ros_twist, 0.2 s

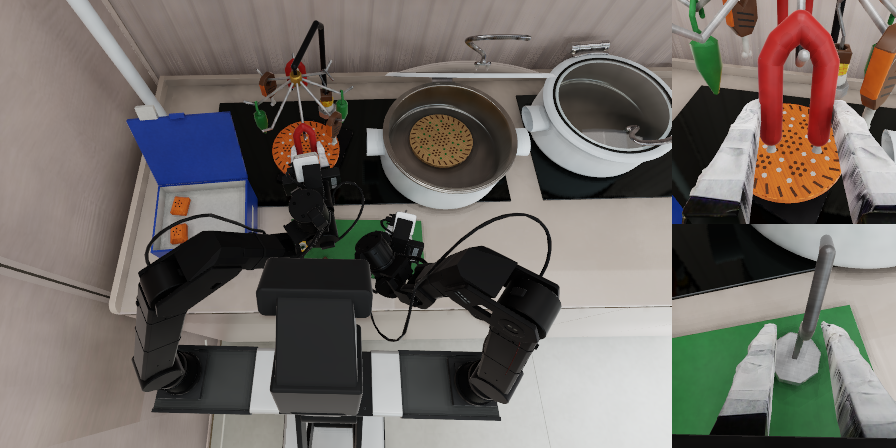R 314 -158 74, 84 -20 -50, -22 -97 1, 31. L 402 46 251, 98 20 -3, 20 -98 2, 43. Camera 9 -31 844, 37 2 -93, 3 -100 -1

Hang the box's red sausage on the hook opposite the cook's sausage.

right_twist: {linear: {x: 0.000, y: 0.000, z: 0.000}, angular: {x: 0.00, y: 0.00, z: 0.03}}
right_gripper: {position: 0.000}
left_twist: {linear: {x: 0.000, y: -0.001, z: -0.006}, angular: {x: 0.05, y: 0.05, z: -0.01}}
left_gripper: {position: 0.059}
